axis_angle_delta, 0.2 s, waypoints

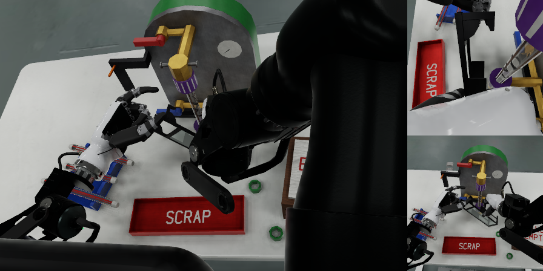R 397 -31 108, 0 61 -79, 100 -6 -4, 27, tips -42 126 188, -45 172 205, -49 122 151, -69 128 142, -89 134 133. L 415 44 199, 41 -84 36, 91 41 -7, 60, tips 37 83 198, 40 173 210, 44 111 154, 66 116 149, 87 119 142. Camera 6 -209 714, 53 25 -81, 13 -97 -22

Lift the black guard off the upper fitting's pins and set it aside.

right position: -0.2 -0.3 0.3; rotation: 0.98 -0.20 0.01 1.4; gripper: 0.8; thumb: 0.0 0.0 0.0; index: 0.0 0.0 0.0
left position: 0.0 0.0 0.0; gripper: 5.8; thumb: 0.0 0.0 0.0; index: 0.0 0.0 0.0
